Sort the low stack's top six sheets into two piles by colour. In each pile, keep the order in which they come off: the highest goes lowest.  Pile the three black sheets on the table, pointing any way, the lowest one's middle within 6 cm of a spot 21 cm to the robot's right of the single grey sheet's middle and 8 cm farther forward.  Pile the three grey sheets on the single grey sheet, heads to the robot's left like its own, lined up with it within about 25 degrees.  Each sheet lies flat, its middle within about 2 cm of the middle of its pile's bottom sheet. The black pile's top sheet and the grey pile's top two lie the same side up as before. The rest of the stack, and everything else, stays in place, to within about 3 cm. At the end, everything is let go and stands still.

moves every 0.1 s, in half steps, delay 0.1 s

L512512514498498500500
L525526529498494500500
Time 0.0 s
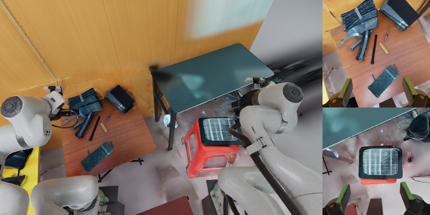C555 R598688385496589546600502505091e589643235 L378687374499588548600499504091e401643226

L540540548496490497500
L554552563495486495500
L553550565495486495500
L555552567493484495500
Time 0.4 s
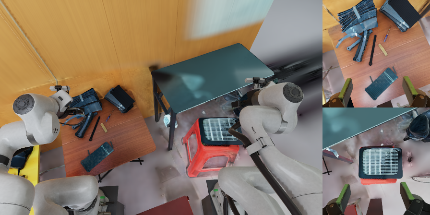C555 R598688385496589546600502505091e589643235 L383693380497589546600499509091e401638231

L556552571493482493500
L558550573493482493500
L559548578493480493500
L561548580491480492500
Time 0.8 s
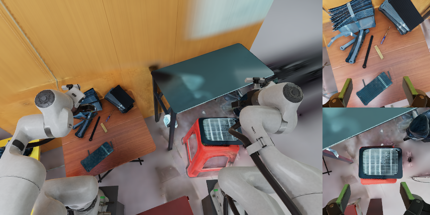C555 R598688385496589546600502505091e589643235 L390702388494591542598498517091e402629243

L558548582491478492500
L554550583491476492500
L551550587491476492500
L549552586491476492500
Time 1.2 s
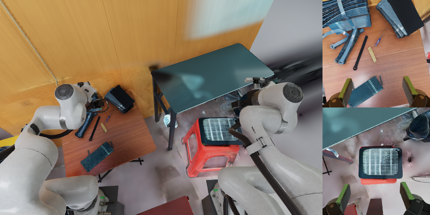C555 R598688385496589546600502505091e589643235 L399710397493593537596497527091e403622258

L547552588491476492500
L547552590491474492500
L545552589493474495500
L542552591493476495500
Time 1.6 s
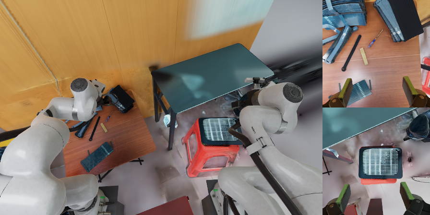C555 R598688385496589546600502505091e589643235 L406719407492595531592495539091e404618275

L542552591493476495500
L542552593493476495500
L542554595493476495500
L542554595493478493500
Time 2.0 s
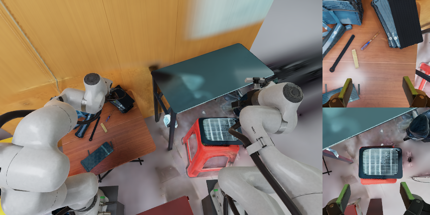C555 R598688385496589546600502505091e589643235 L412727417490596526587495549091e402617293

L540554593493478493500
L536556592491478494500
L534556592491478494500
L534554594491478496500
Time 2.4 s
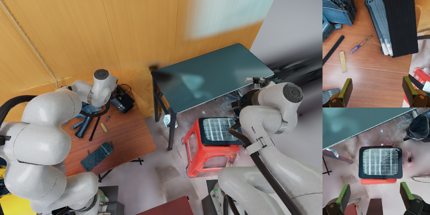C555 R598688385496589546600502505091e589643235 L417736428491597522581495558091e398620310

L534556595492480497500
L534556595492482497500
L530556595492484497500
L520552593494486499500
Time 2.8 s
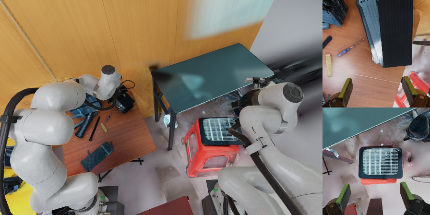C555 R598688385496589546600502505091e589643235 L421744439492598517576495565091e394627326

L511546585496490499500
L507538576498492502500
L502530565500494502500
L501518549
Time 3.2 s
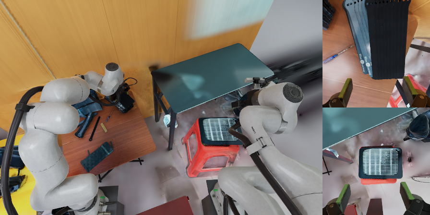C555 R598688385496589546600502505091e589643235 L423752449493599515573495568091e393634337

L499512540
L498506536501498506500
L496504534501498506500
L494504531
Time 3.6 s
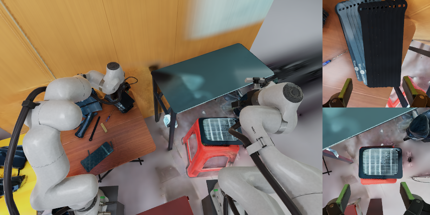C555 R598688385496589546600502505091e589643235 L423754453493599514573495568091e393638342

L495504530
L493506527
L493506527
L496502522
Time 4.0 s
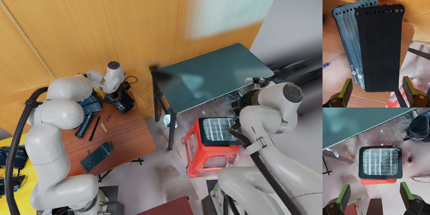C555 R598688385496589546600502505091e589643235 L422756456493599514573495568091e393640344

L497498518
L498494514
L496492511
L498494510
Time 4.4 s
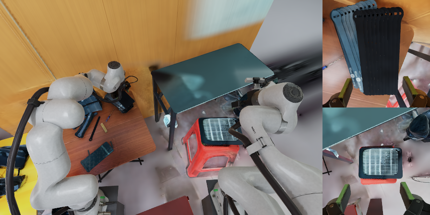C555 R598688385496589546600502505091e589643235 L422756457492599515573496568091e393641345

L499496506
hold
hold
hold
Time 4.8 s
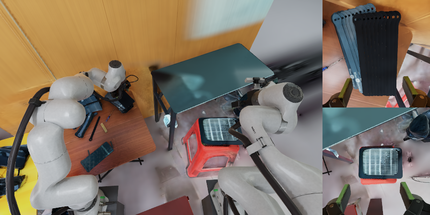C555 R598688385496589546600502505091e589643235 L422755458491598515573496569091e394642346

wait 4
L504520501496500497500
L508536501491502494500
L508538501491502494500
L509540506491502492500
L511538506493504493500
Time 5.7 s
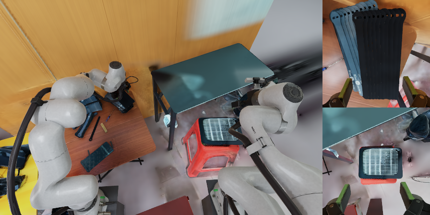C555 R598688385496589546600502505091e589643235 L422760458491599512572498569091e393644348

L511532506493504493500
L511526506495504495500
L511522506495504495500
L511518504497504495500
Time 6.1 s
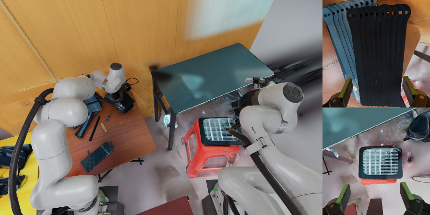C555 R598688385496589546600502505091e589643235 L422766459493599510572498569091e393648350

L509518504497504495500
L508516503499504496500
L505514505499504496500
L505512505
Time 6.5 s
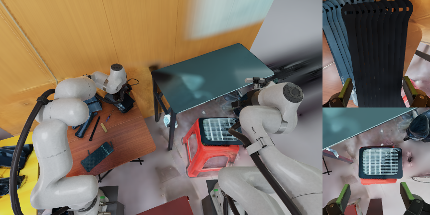C555 R598688385496589546600502505091e589643235 L423768459493599509572499570091e393649352

L505506505501504496500
L505504505501506496500
L505500505501506496500
L505500505501506496500
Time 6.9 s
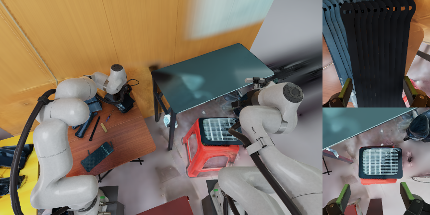C555 R598688385496589546600502505091e589643235 L423769459493599509572499569091e393650352

L505500505
L506500503
L506500503
L506500503
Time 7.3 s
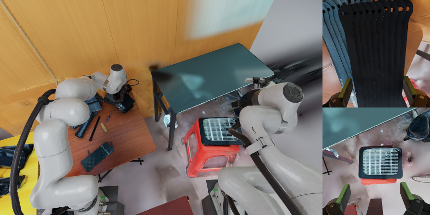C555 R598688385496589546600502505091e589643235 L423769459494599509573499568091e393650352

L506500501
L504500501
hold
hold
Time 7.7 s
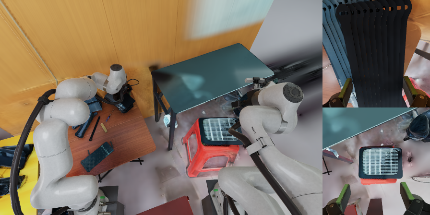C555 R598688385496589546600502505091e589643235 L423769459495599509574498568091e393650352

hold
L493500503500498500500
L489500506500496500500
L484500507
L485500505
L489502502
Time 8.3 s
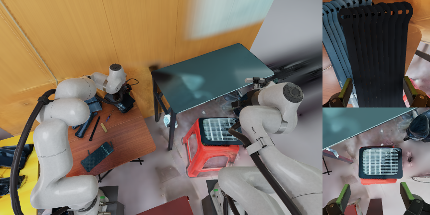C555 R598688385496589546600502505091e589643235 L422769460495599509573497569091e393650352

L492504501
L494508497498498500500
L497510495
L497512495
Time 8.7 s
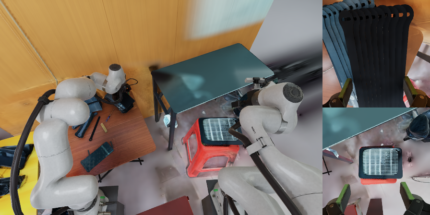C555 R598688385496589546600502505091e589643235 L421769460495599509572498569091e393651353

L497514493496498499500
L499510496
L498506498
hold
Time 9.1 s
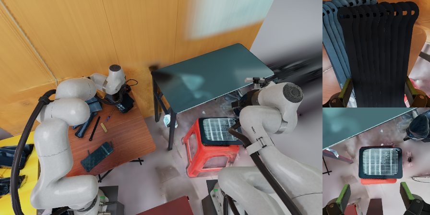C555 R598688385496589546600502505091e589643235 L421771460495600508572498569091e393651353

hold
hold
hold
hold
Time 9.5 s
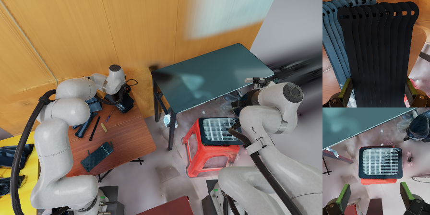C555 R598688385496589546600502505091e589643235 L421771460495600508572498569091e393651353

hold
hold
hold
hold
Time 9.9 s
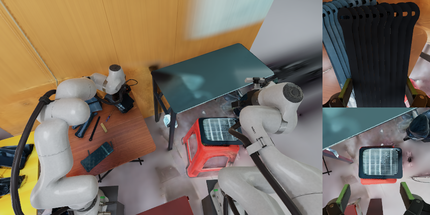C555 R598688385496589546600502505091e589643235 L421771460495600507572499570091e393652353

hold
L500500498500500500486
L500500498500500500486
L502500498502500500489
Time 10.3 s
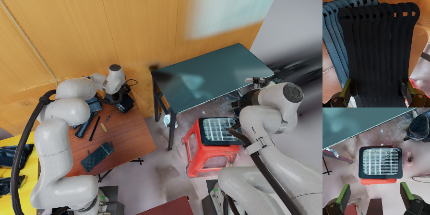C555 R598688385496589546600502505091e589643235 L420771459495600507572499570088e393652353

L502500498502500500489
L502500498502500500489
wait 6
L500494498
L501488496
L504472491
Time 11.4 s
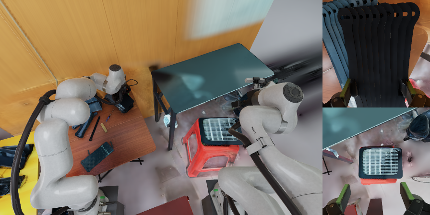C555 R598688385496589546600502505091e589643235 L421771460495600507572498569088e393651353

L505456485
L512440455
L513428429
L513434405
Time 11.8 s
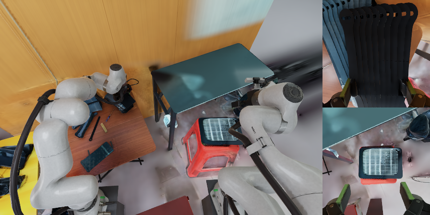C555 R598688385496589546600502505091e589643235 L424767457495600509573498569088e394647350

L512444390
L509456384
L501468407
L498474408
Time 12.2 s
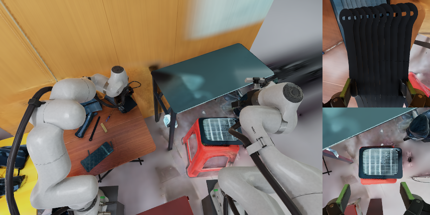C555 R598688385496589546600502505091e589643235 L429761444494599508573499568088e395638342

L499478406496496499490
L504478397494494499490
L501478417496494499490
L501478417496494499490
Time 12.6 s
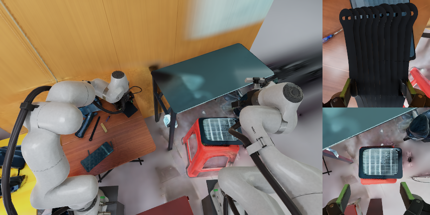C555 R598688385496589546600502505091e589643235 L431761430494600506573500569088e397632334

L502480413496494499490
L505484403494492499490
L502484421496494499490
L502486421496494499490
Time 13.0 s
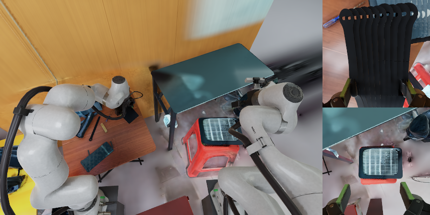C555 R598688385496589546600502505091e589643235 L433761418494600503572502570088e398628328

L503488417496492499490
L507490408494492499490
L503488425496492499490
L506490424496494499490
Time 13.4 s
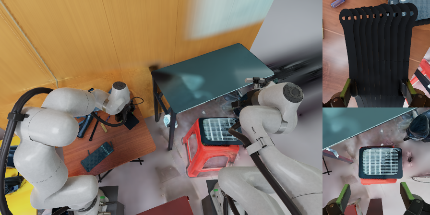C555 R598688385496589546600502505091e589643235 L435762408494600500570504571088e399625322

L506494420496494499490
L510500410496492499490
L507496430498494500490
L507502430498494500490
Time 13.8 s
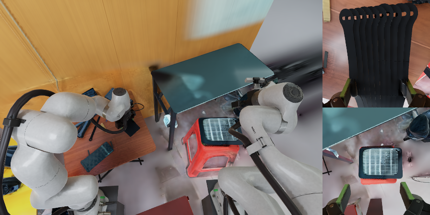C555 R598688385496589546600502505091e589643235 L436765396495600497569506572088e401623317

L509508428498494500490
L510516421498494500490
L509510437
L508522445498494500490
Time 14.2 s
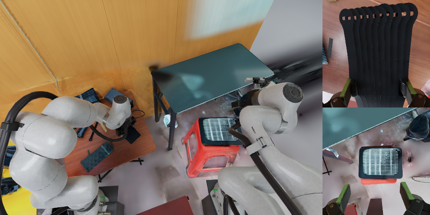C555 R598688385496589546600502505091e589643235 L437769385495600495568508573088e402622314

L508530455
L507536459
L508532469
L507534483
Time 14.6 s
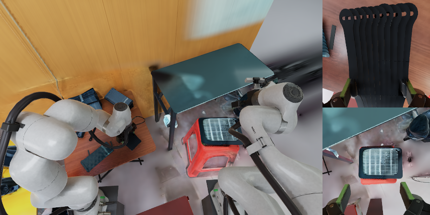C555 R598688385496589546600502505091e589643235 L438774377495600494567508574088e403622315

L505534497
L503532505
L503530509
L503526509
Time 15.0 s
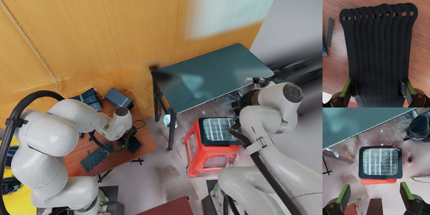C555 R598688385496589546600502505091e589643235 L438779374495600494567508574088e402623318

L502520511
L504518513
L503518515
L503518517
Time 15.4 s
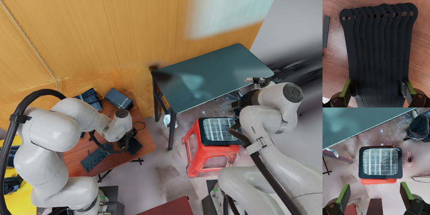C555 R598688385496589546600502505091e589643235 L438782374495600494567508574088e402624321

L503514517
L503510519
L502504521
L502500523
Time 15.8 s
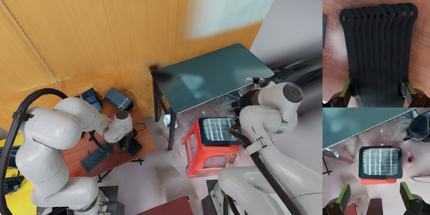C555 R598688385496589546600502505091e589643235 L439784373496600494566508574088e402625323

L502500523
L502498523
L501500518
L500500510
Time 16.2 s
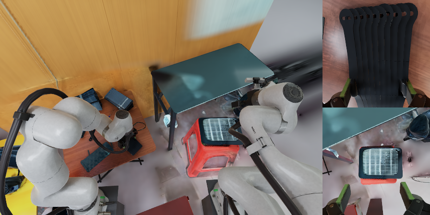C555 R598688385496589546600502505091e589643235 L439784375496600495566507575088e403626324

L499502504
hold
L496500497
L496498497
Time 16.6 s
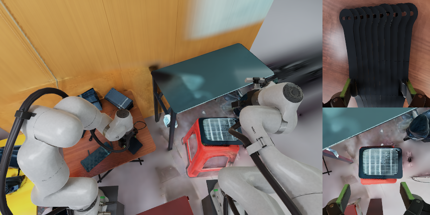C555 R598688385496589546600502505091e589643235 L439785376495600494566507575088e403626325

L496498497
hold
hold
L498498500500500500514
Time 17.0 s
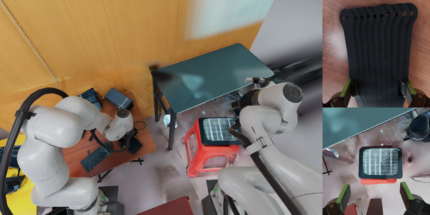C555 R598688385496589546600502505091e589643235 L439785376495600494566508575088e403626325

hold
hold
hold
hold
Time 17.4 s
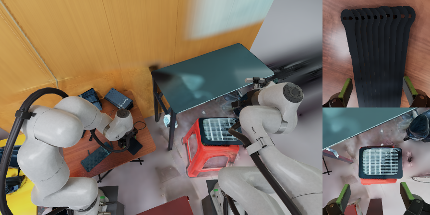C555 R598688385496589546600502505091e589643235 L439785376495600494566508575091e403626325

hold
hold
hold
hold
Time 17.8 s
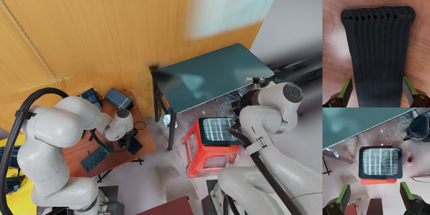C555 R598688385496589546600502505091e589643235 L439785376495600494566508575091e403626324

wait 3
L500490500
L500482500
L499454506
L498430512
L493404541502502500500
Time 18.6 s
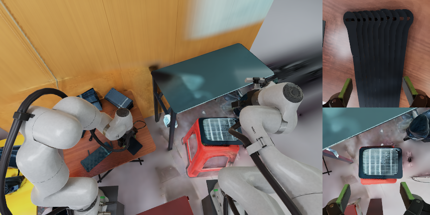C555 R598688385496589546600502505091e589643235 L438781377495600494565508575091e403624321

L485390570504500501500
L482404586506500499500
L484424589506500499500
L485448585505498497500
